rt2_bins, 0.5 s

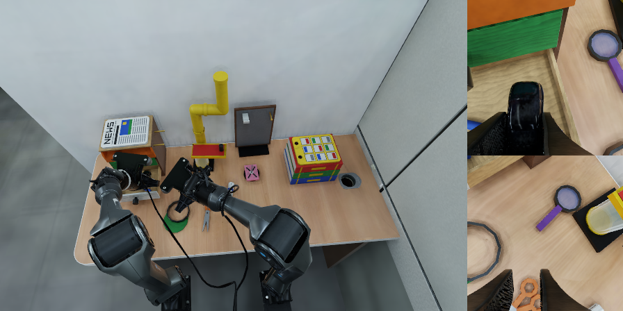R 287 93 128, 45 21 -87, 75 -62 24, 23. L 347 265 102, 48 -11 -87, -21 -98 1, 29. Camera -118 -34 916, 55 -2 -83, -7 -100 -2

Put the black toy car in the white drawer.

0 128 128 128 128 128 128 196 132 129 109 128 128 128 196
